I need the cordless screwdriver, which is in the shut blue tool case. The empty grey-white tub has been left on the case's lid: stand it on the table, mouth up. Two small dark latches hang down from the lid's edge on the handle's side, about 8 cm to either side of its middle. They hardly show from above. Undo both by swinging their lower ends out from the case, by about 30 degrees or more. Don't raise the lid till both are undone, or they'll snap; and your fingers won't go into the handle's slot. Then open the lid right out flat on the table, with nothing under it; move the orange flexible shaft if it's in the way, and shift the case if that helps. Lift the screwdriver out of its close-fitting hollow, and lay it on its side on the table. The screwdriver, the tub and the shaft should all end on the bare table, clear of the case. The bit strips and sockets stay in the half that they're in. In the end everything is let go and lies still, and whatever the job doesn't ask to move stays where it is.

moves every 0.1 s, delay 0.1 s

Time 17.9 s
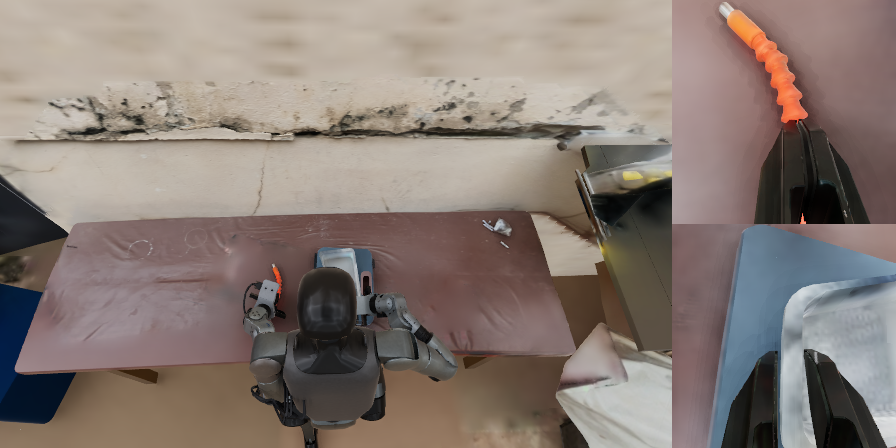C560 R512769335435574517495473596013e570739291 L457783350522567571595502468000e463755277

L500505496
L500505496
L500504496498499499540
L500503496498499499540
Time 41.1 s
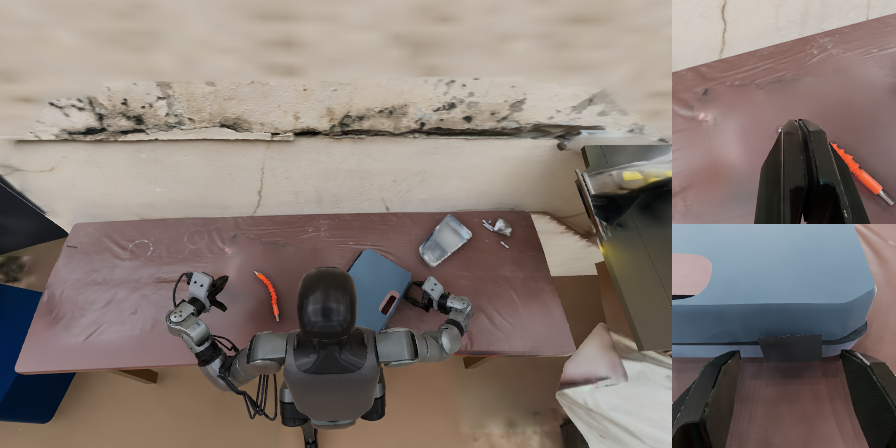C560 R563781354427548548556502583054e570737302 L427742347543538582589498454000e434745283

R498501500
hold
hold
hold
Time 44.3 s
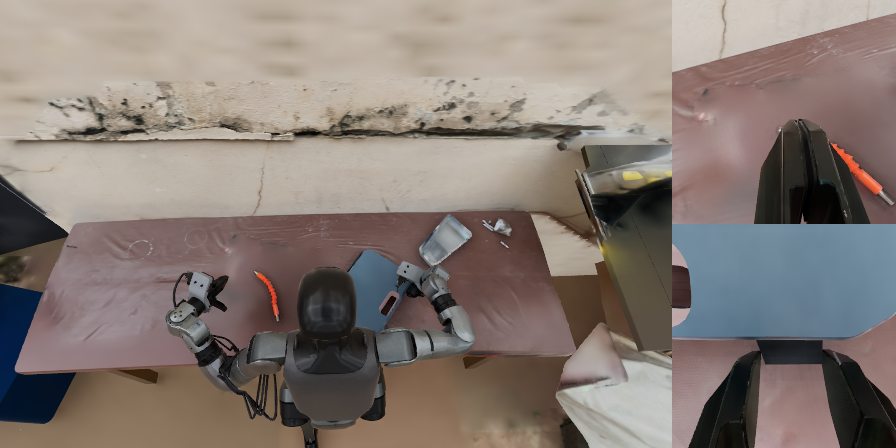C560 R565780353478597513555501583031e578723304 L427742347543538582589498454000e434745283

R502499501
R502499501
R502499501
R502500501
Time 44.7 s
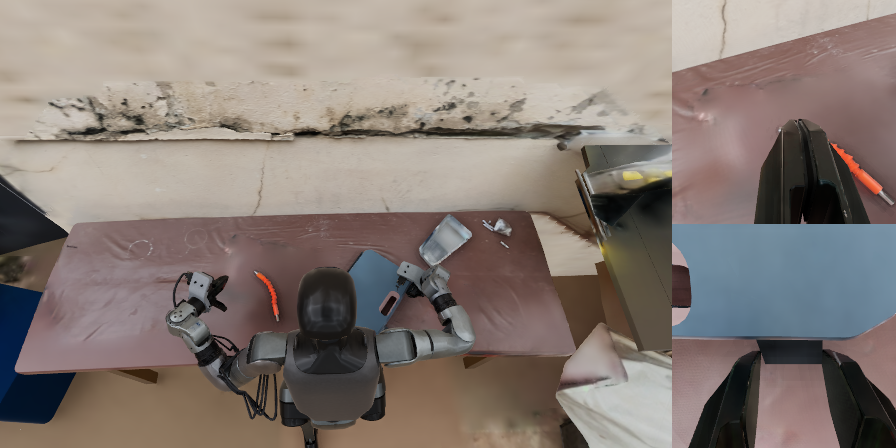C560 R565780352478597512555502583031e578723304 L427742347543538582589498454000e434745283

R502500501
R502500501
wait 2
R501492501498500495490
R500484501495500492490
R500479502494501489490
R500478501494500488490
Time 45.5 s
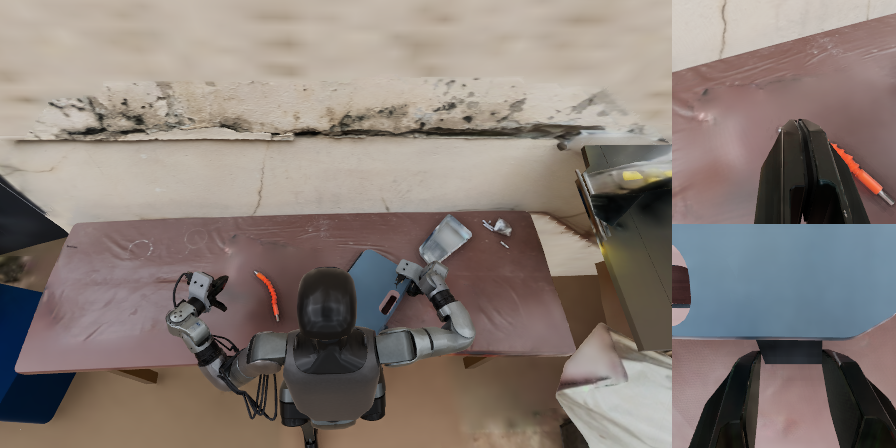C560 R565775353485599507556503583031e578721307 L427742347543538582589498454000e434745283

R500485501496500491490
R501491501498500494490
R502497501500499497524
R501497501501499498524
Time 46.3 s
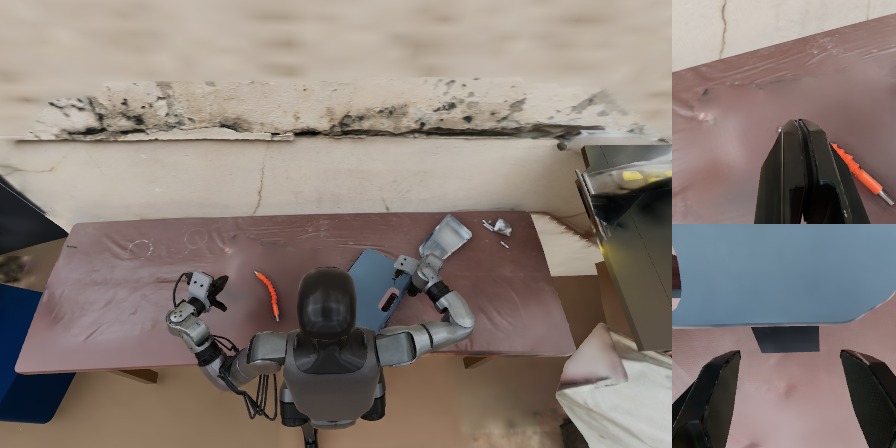C560 R566771352494600502558502581054e577718310 L427742347543538582589498454000e434745283

R496499503501497501500
R501498499505498506500
R506497495508499512500
R506495494512499518460
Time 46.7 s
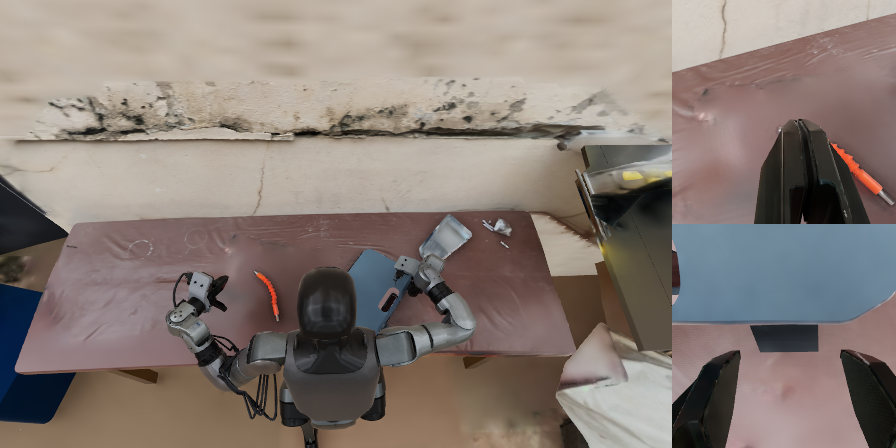C560 R568773349486599505557504582048e579718304 L427742347543538582589498454000e434745283

R502492498516499522460
R494494497521499527460e506502456
R486496495525500531478e500512454
R478497493527500534495
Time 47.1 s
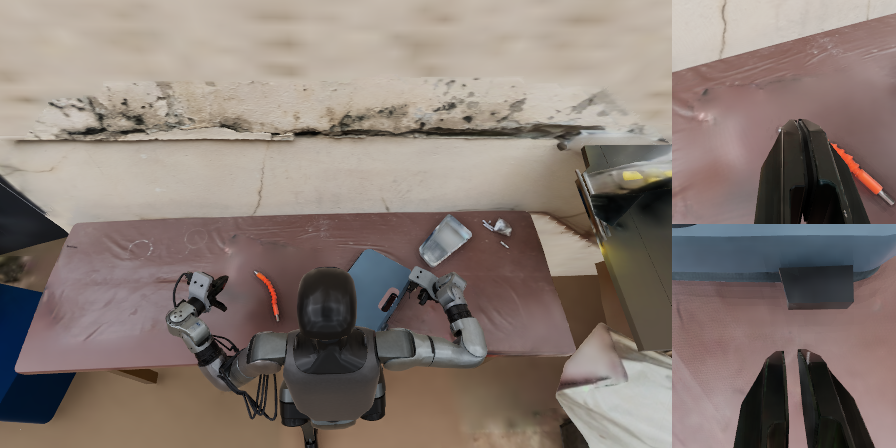C560 R568774344461590521557505582000e580721291 L427742347543538582589498454000e434745283

R478496493527500534500
R481498490526500533500
R482502484524500532500
R483504480523501532500
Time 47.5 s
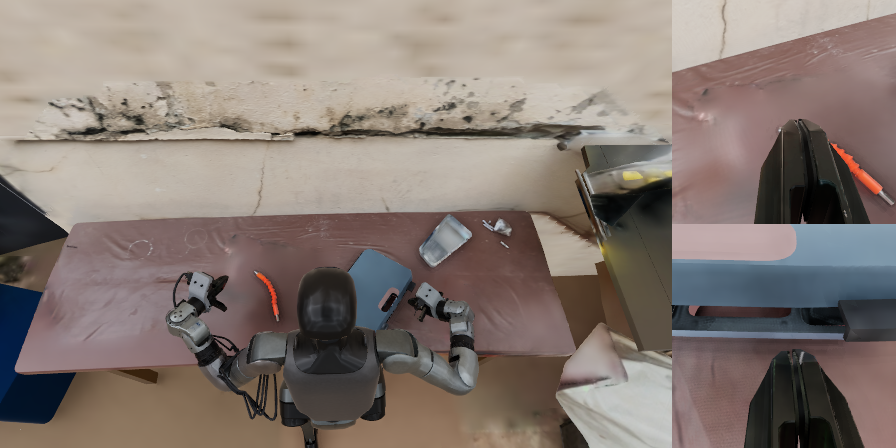C560 R559775341430556545556503583000e574732282 L427742347543538582589498454000e434745283

R483505478523501532500
R491503485515501520500
R500503489506501508500
R503501493
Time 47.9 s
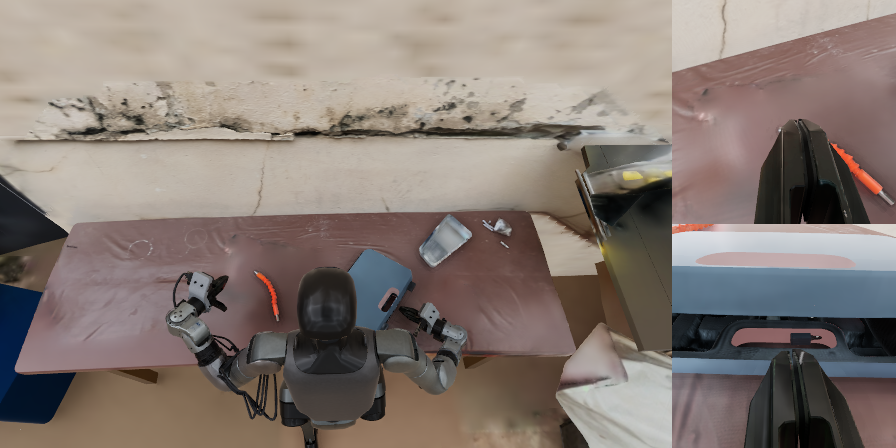C560 R554777336419525553555502583000e566742283 L427742347543538582589498454000e434745283

R501500496
R500500497
R500500497
R500500498
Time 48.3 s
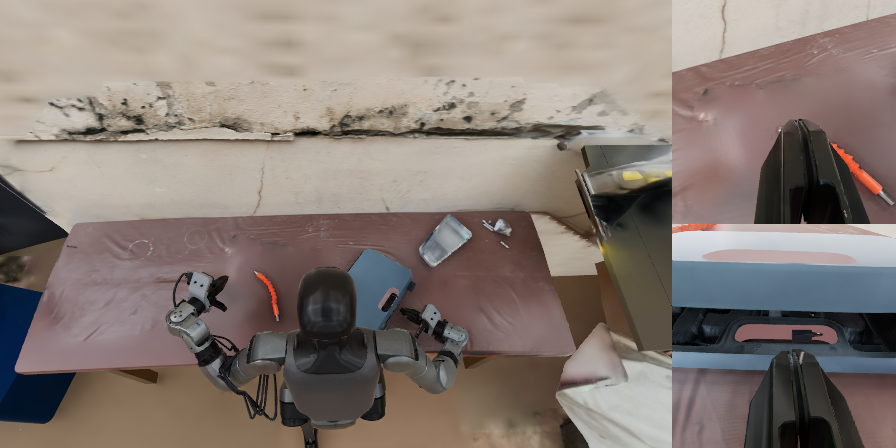C560 R555776336419524554556501583000e566742283 L427742347543538582589498454000e434745283

hold
R499501498
hold
hold
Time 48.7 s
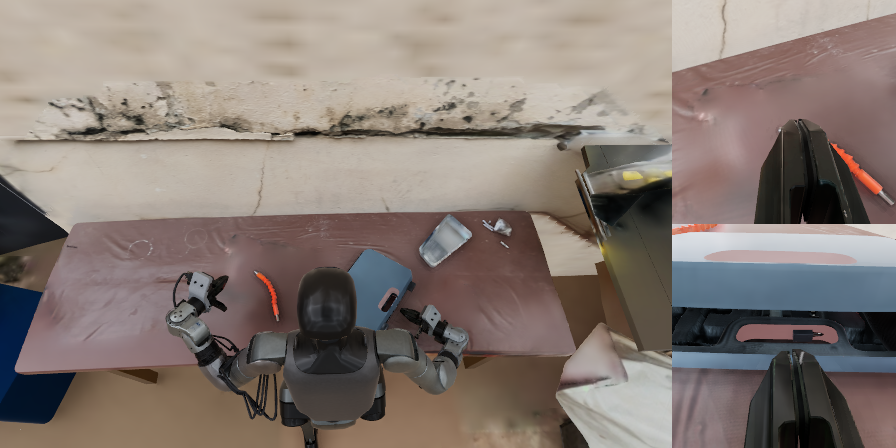C560 R554776336419524553555502583000e566742283 L427742347543538582589498454000e434745283

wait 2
R488500508
R475500516
R468494519
R467488519
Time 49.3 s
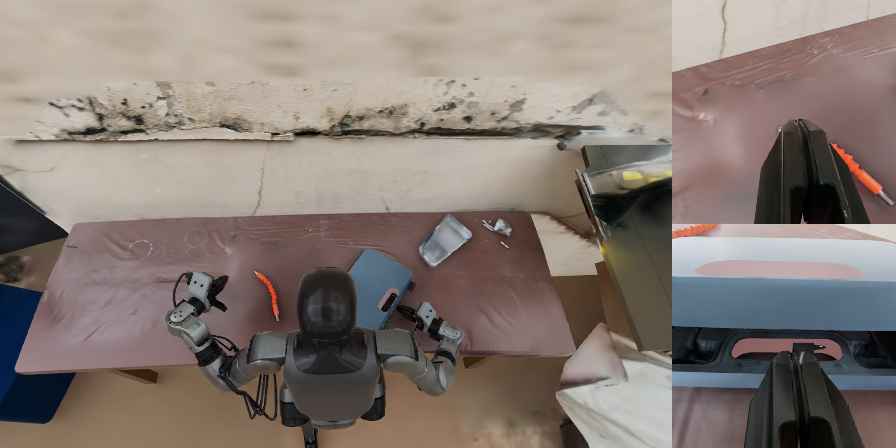C560 R547775340420524554556502583000e566741281 L427742347543538582589498454000e434745283

R470480518
R471473519
R471467519
R471463519
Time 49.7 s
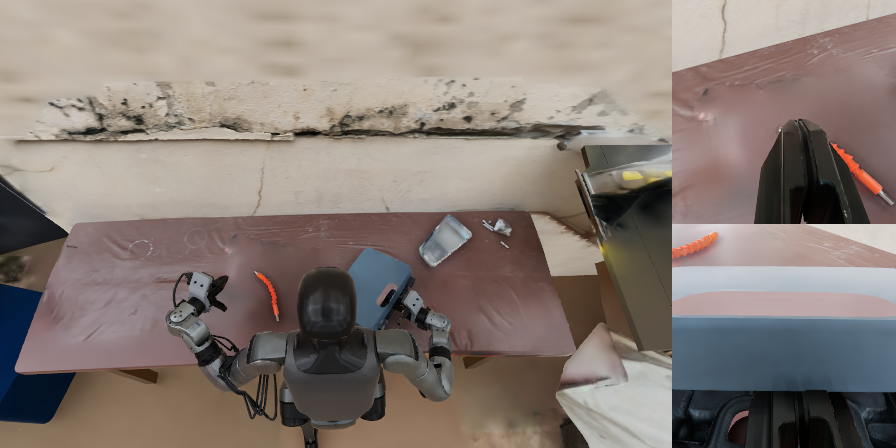C560 R538767347420526553556503583000e567739279 L427742347543538582589498454000e434745283

R467461521
R465461522
R461466524501500500500
R458470524500501499500
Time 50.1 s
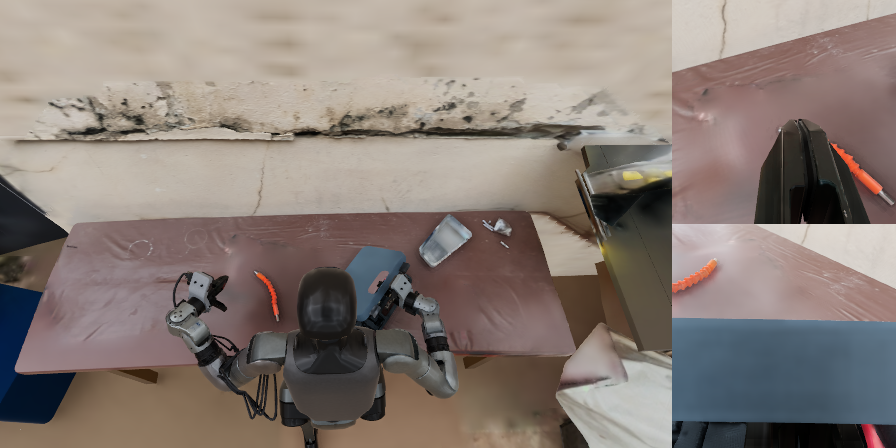C560 R527755355420526554556502583000e569739285 L427742347543538582589498454000e434745283

R453479522498502497500
R451487519496503495500
R449498515494504492500
R448506511492505491500
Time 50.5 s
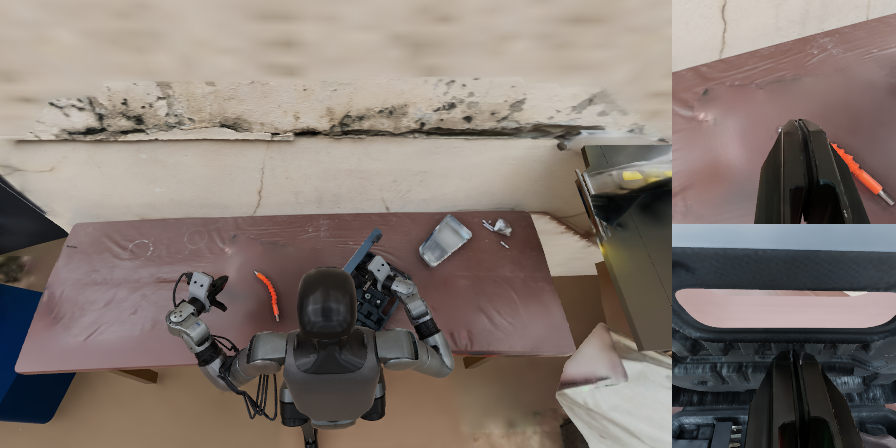C560 R512750363424531557560501580000e566741297 L427742347543538582589498454000e434745283

R449516509490505489500
R451524507489505487500
R456533505489506485500
R461540504488507484500
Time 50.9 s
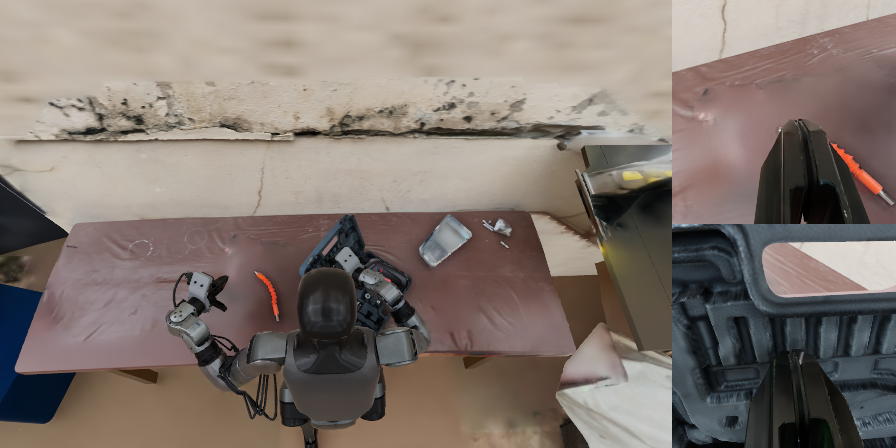C560 R492757366433549556566503575000e552745311 L427742347543538582589498454000e434745283

R468545502488507484500
R472548500489507484500
R481546498490507485500
R487542498491507486500
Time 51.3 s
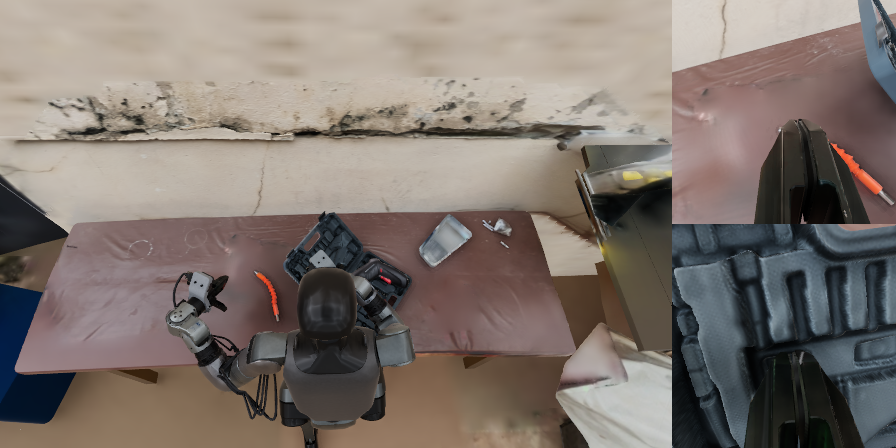C560 R483774366448567553573503568000e538747315 L427742347543538582589498454000e434745283

R494533499493505488500
R497526499494503491500
R497513500497500495500
R496502503
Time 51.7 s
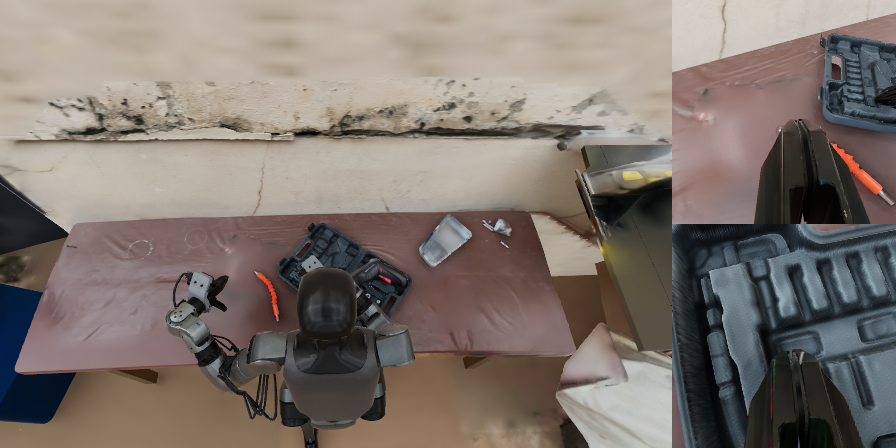C560 R483782365456576549576502565000e533747315 L427742347543538582589498454000e434745283

R496498501
R497497501
R497497500
R497497500
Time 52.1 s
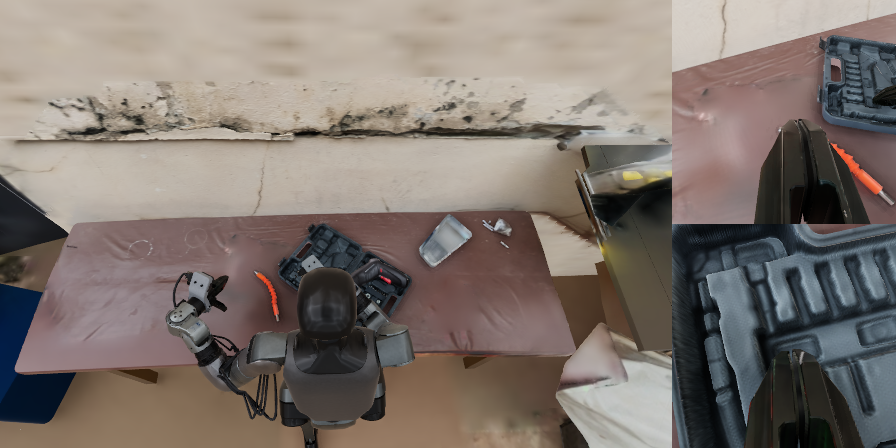C560 R483783365457576549576501565000e533747316 L427742347543538582589498454000e434745283

R497497500
R497497500
R497498500
R497498500
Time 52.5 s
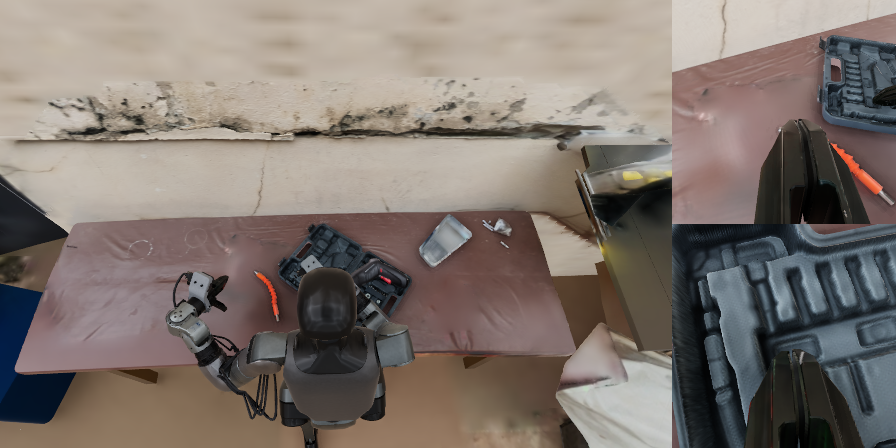C560 R483783365457576549575500566000e533747316 L427742347543538582589498454000e434745283

R498498501
R498498501
hold
hold
hold
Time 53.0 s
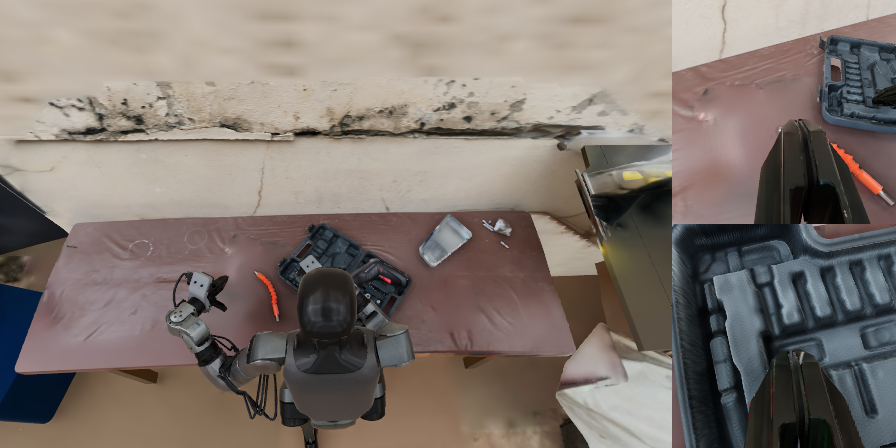C560 R482781365457576549575500566000e532746317 L427742347543538582589498454000e434745283

hold
R505479499
R509458496
R517455495500494496540
R525466496500487492540
R534483499499478485540
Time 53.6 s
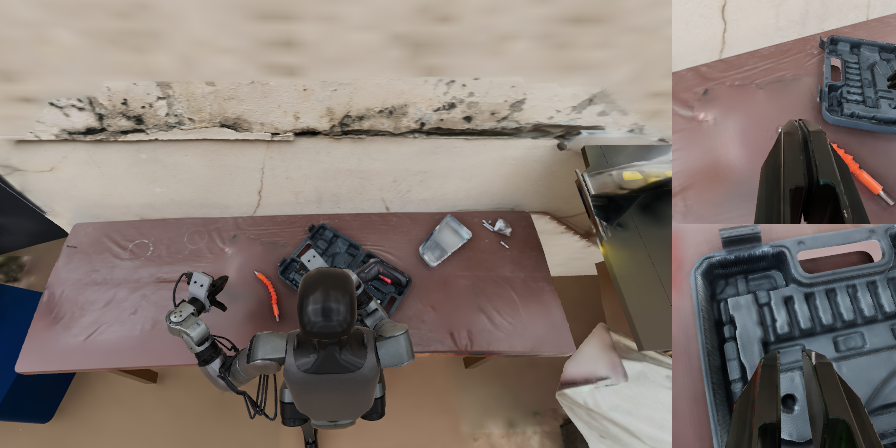C560 R489767366458577548568493573037e538739324 L427742347543538582589498454000e434745283

R533493495496470484540
R534500494495467482539e552439530
R535503496496467482525e544437520
R535505495496467482509
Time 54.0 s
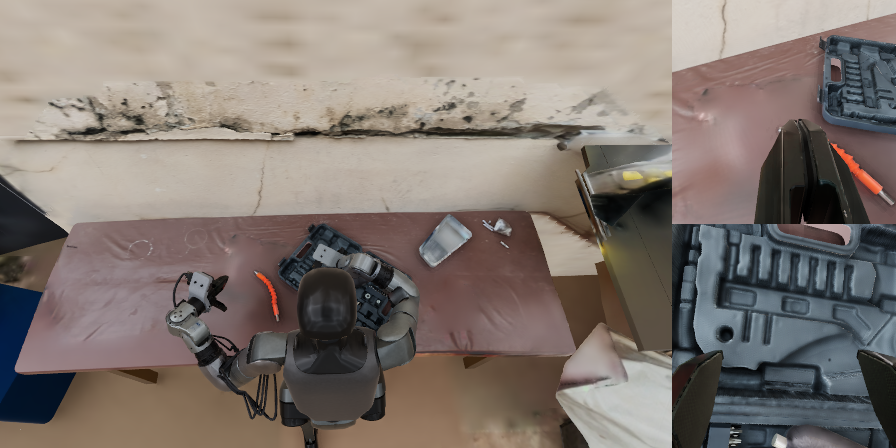C560 R502765366462588529533483593080e552722333 L427742347543538582589498454000e434745283

R536506497497466482500
R539503502499466481500
R541502505499467480500
R544501508500468480500
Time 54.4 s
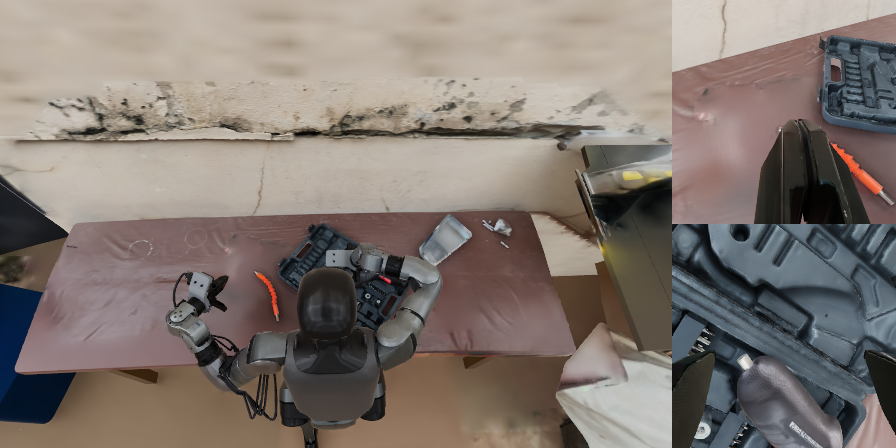C560 R513766365472595513493484598081e559708334 L426742347543538582589498454000e434745283

R545499510501468480500
R546497511502467480500
R545496511502467480500
R531496509502479487500
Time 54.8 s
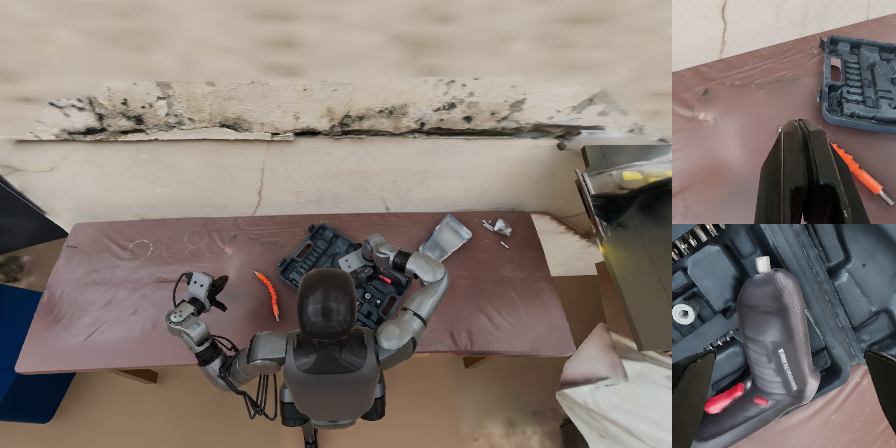C560 R528766367491600505450492586081e561703333 L426742347543538582589498454000e434745283

R517496508502491494500e504501497
R506496507e504503498
R504494509503503501500
R502493509504503501500
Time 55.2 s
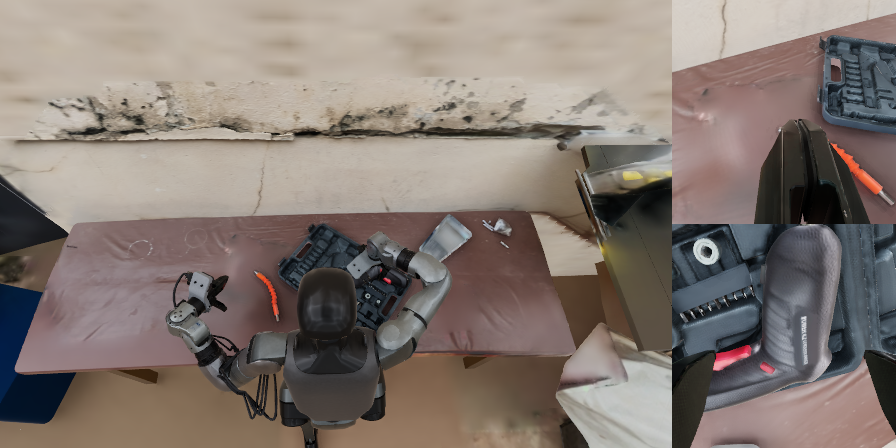C560 R531766367497600503441495581081e562703332 L426742347543538582589498454000e434745283

R503494508503503501500
R502496506502502501500
R501497504
R501499502
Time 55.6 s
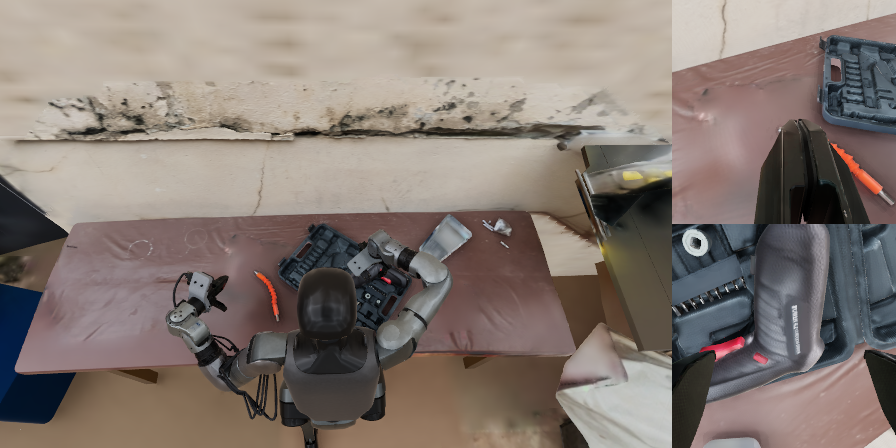C560 R532765368496600506443493582081e562703332 L426742347543538582589498454000e434745283

hold
hold
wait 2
R499514500
R498528501
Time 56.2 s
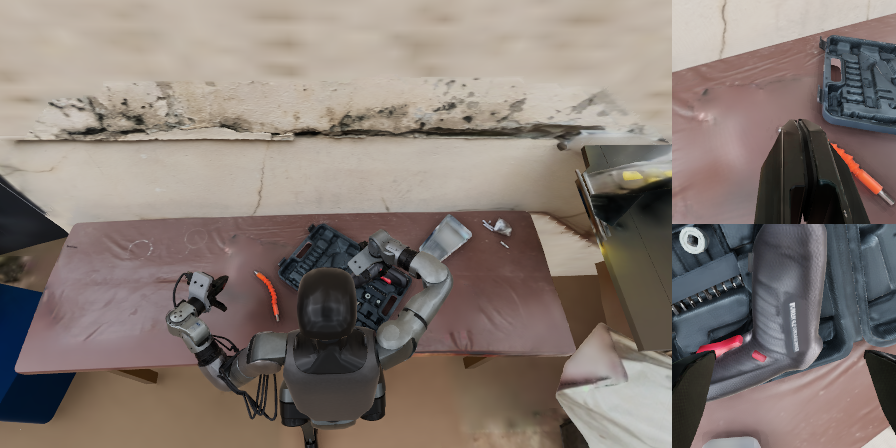C560 R532768369495600506444493582081e562705332 L426742347543538582589498454000e434745283

R498534501
R500532501
R501524501
R501519501
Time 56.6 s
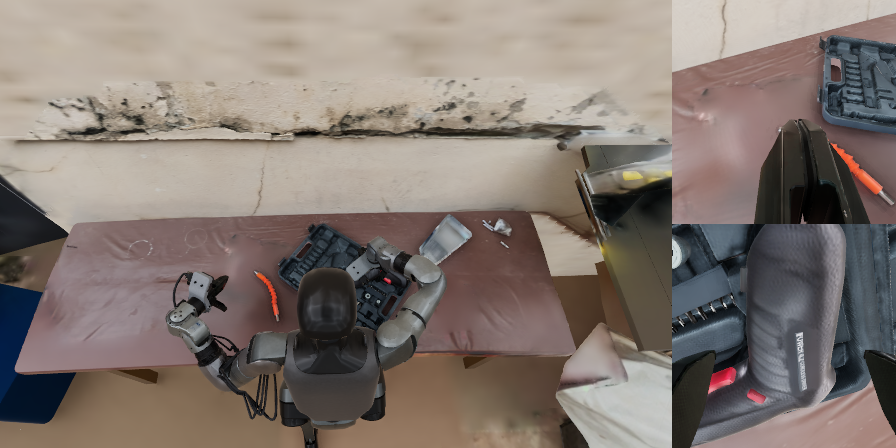C560 R531778369495600506444492582081e560709333 L426742347543538582589498454000e434745283

R500511501
R500505500
R500502499
R499502498
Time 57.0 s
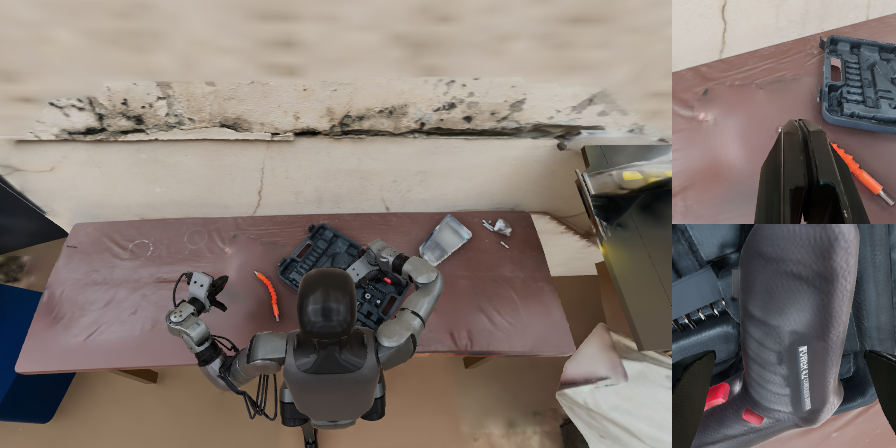C560 R531780369495600506444492582081e559711334 L426742347543538582589498454000e434745283

R499501498
R499502498
hold
hold
hold
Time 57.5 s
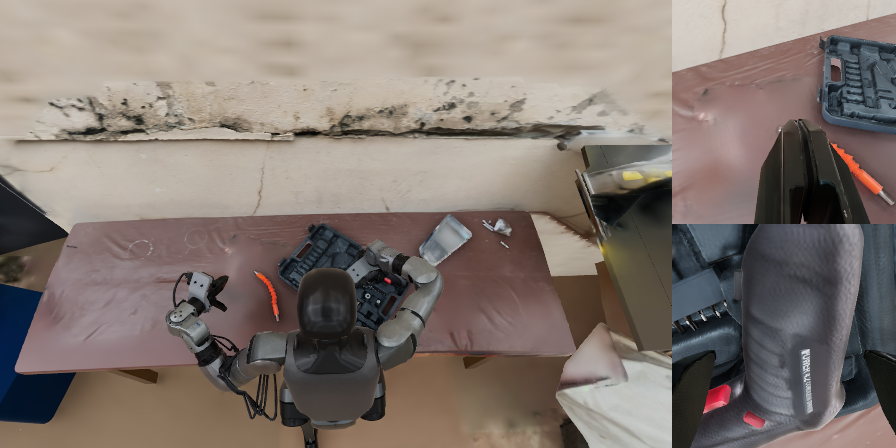C560 R531780369496600506444493582081e559711334 L426742347543538582589498454000e434745283

hold
R500500500500500500460
R500499500500500500460
R500499500500500500460
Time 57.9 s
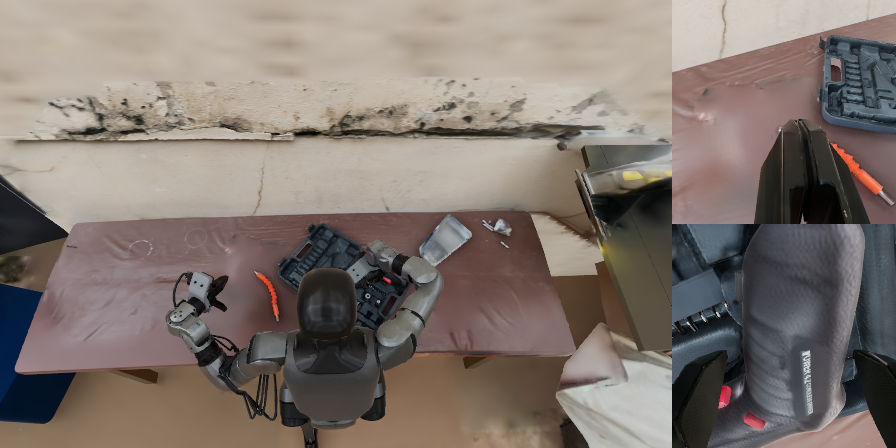C560 R531780369495600506444492582062e559711334 L426742347543538582589498454000e434745283

R500500500500500500460
R500500500500500500460
R501500500500500500460
R501491500
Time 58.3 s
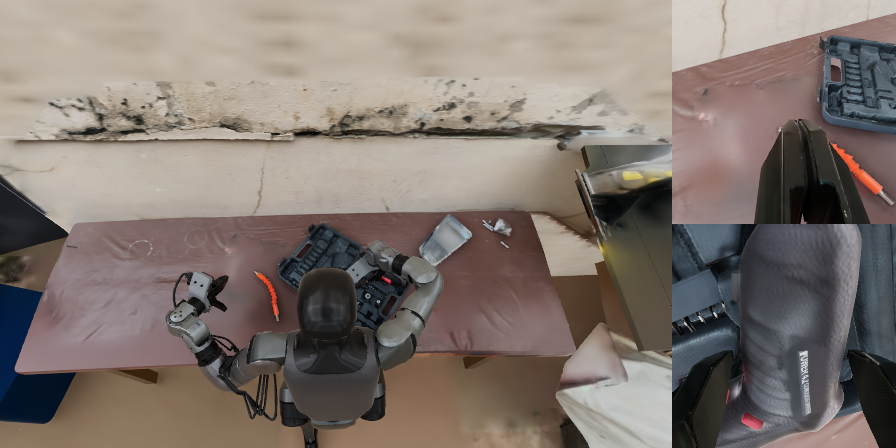C560 R531780369495600506443492582062e560710334 L426742347543538582589498454000e434745283

R500483500
R500472500
R499464502
R510467496
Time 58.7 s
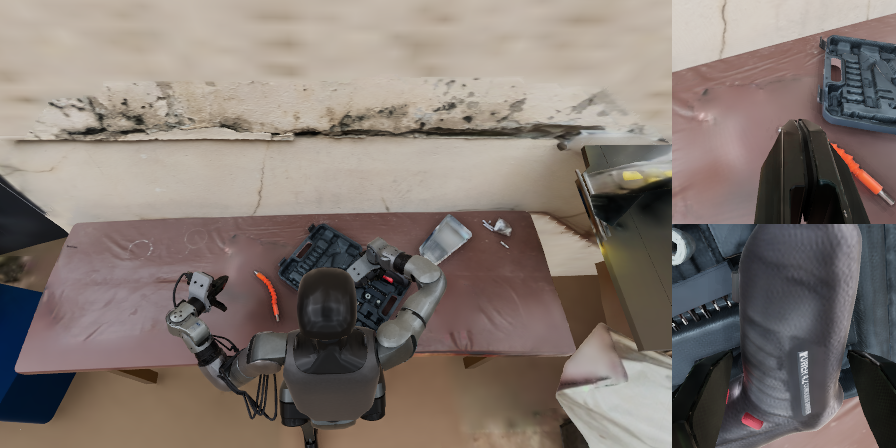C560 R533771368497600506443493582062e563706331 L426742347543538582589498454000e434745283

R519474489
R534486480
R539492475
R543497471
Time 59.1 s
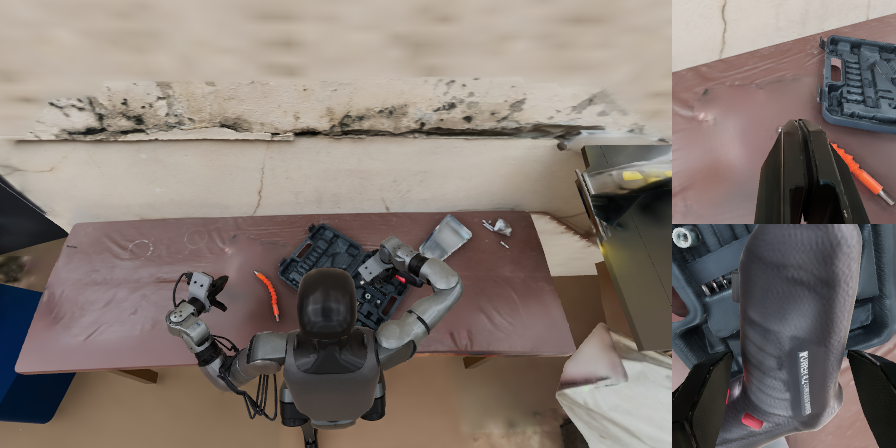C560 R545766362497600506446493584062e570701324 L426742347543538582589498454000e434745283

R545499471
R545500471
R546500471
R547501471
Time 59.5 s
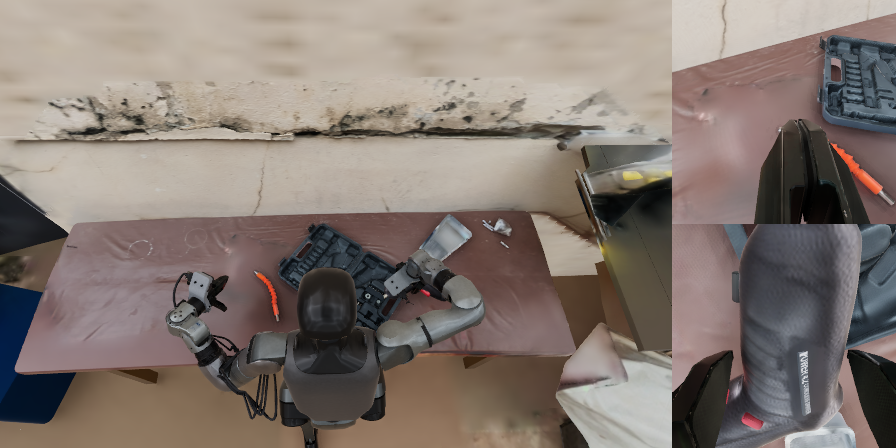C560 R564766350496600506444493583062e578696310 L426742347543538582589498454000e434745283

R548501472
R544509474
R540517477
R531529482
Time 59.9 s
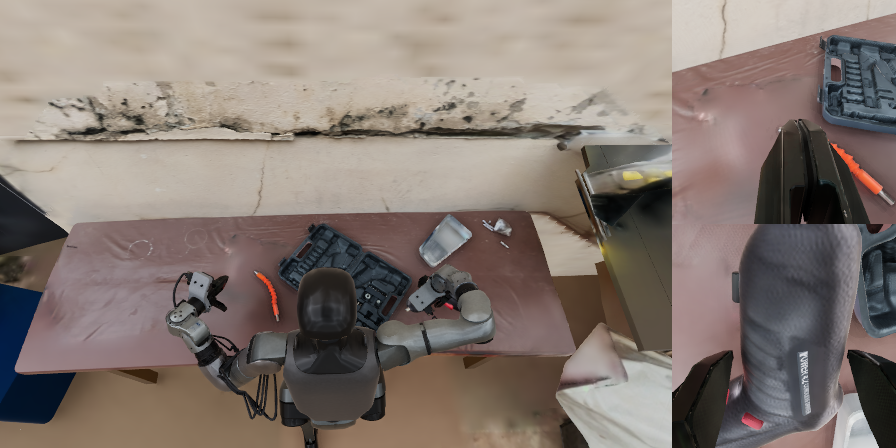C560 R577769342494600506443492582062e579695304 L426742347543538582589498454000e434745283

R527536486
R516531492
R511521496
R509510498501502498490
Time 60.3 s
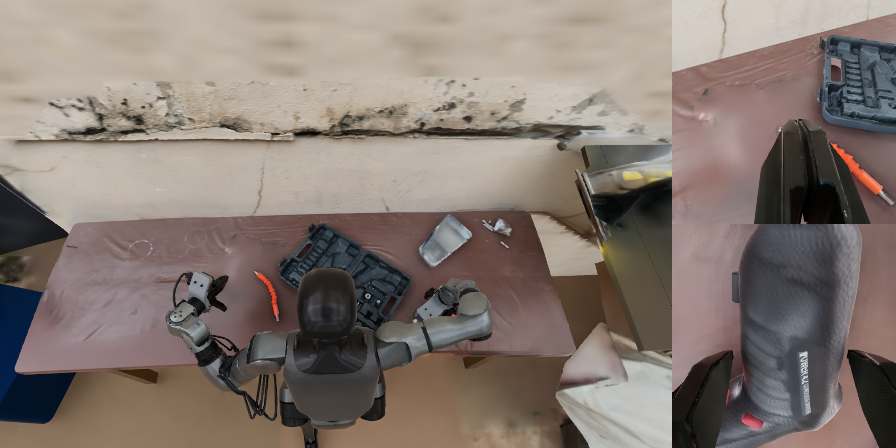C560 R581779339493600506442491581062e580698306 L426742347543538582589498454000e434745283

R508505498500503498490e502505496
R507502497500502498490e502504495
R506500498
R505499499
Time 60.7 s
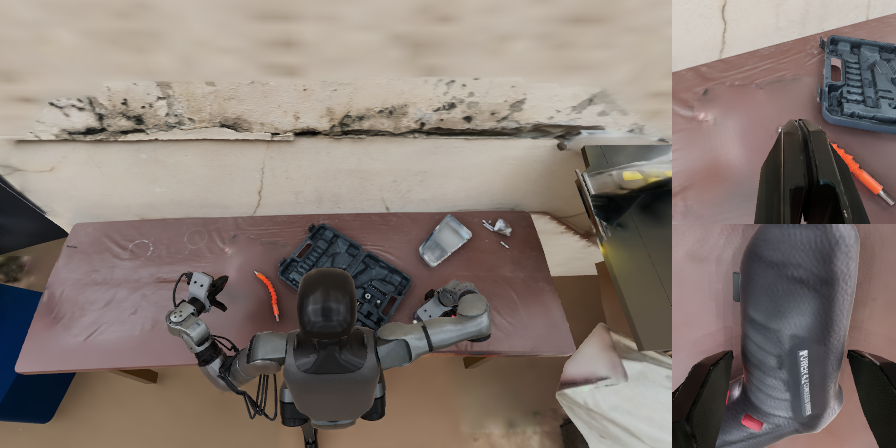C560 R581781339494600506442491581062e580700306 L426742347543538582589498454000e434745283

R506500499
R505500498
R505500498
R502500499
